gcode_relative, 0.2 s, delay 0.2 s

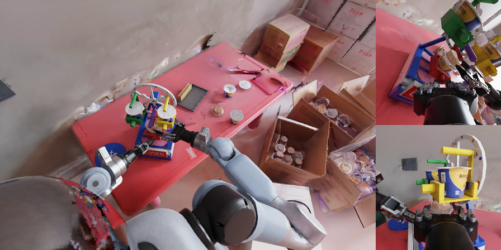R 443 -283 154, 89 44 -9, 44 -90 0, 64. L 421 -230 102, 31 -87 -40, -49 -50 71, 16. Camera -22 -100 883, 44 -33 -83, -59 -81 0

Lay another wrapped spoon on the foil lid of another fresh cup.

T1 G91 G1 X-4.6 Y-3.4 Z0.1 A0.0 B0.0 C0.0 S65.7
T2 G91 G1 X0.0 Y0.0 Z0.0 A0.0 B0.0 C0.0 S0.0
